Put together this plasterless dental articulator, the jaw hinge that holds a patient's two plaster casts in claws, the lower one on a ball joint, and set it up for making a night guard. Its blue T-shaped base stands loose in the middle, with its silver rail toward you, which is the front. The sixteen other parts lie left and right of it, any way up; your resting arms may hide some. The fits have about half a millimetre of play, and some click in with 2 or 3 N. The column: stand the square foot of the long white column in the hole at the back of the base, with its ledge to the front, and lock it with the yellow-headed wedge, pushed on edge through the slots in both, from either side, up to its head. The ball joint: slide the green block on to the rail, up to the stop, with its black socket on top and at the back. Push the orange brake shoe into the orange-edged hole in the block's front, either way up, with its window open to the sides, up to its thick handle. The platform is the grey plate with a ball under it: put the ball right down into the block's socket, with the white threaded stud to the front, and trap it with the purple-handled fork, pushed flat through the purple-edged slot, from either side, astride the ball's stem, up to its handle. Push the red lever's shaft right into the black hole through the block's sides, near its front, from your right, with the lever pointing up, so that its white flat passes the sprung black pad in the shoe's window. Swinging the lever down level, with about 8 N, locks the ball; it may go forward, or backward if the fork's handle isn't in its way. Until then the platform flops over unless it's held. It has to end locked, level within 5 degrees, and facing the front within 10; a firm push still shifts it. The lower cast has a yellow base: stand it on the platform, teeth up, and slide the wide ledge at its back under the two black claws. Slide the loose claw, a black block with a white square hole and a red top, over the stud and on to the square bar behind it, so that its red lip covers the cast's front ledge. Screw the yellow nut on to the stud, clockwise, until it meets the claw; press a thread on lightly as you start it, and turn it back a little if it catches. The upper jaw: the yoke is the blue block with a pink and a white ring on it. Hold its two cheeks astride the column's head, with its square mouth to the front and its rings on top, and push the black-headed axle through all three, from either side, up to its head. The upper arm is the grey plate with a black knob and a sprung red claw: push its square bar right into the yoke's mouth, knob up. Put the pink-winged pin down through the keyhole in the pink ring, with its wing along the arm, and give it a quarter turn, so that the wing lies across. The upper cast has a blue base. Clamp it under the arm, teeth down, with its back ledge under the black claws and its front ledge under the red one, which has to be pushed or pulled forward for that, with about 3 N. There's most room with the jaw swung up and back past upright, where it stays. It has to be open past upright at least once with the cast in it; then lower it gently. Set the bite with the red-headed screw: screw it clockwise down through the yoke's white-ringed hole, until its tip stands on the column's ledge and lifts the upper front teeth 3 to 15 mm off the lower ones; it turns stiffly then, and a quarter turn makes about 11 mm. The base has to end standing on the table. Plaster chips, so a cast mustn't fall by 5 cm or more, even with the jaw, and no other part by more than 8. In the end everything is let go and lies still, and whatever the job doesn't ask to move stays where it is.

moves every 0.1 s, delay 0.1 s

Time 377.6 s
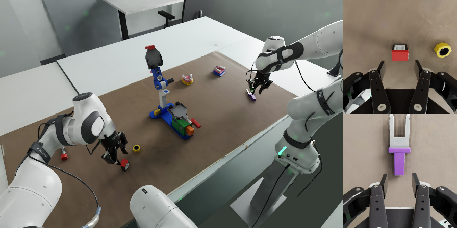C545 R632702499501600500600499506042e661578400 L447697379526596492536499593058e430624266

R499498501
R499498501
R499498501
hold
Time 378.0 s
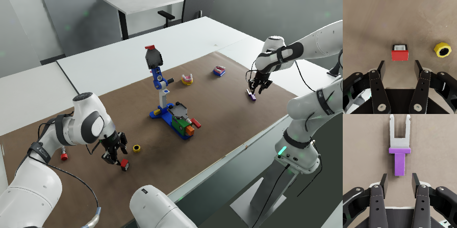C545 R632702500501600501600499506042e661578401 L447697379526596492536499593058e430624266

hold
hold
hold
hold
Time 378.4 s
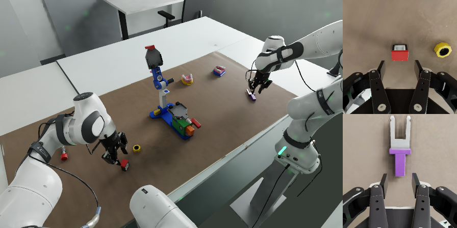C545 R632702500501600501600499506042e661578401 L447697379525596491536499593058e430623266

hold
hold
hold
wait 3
R500507500
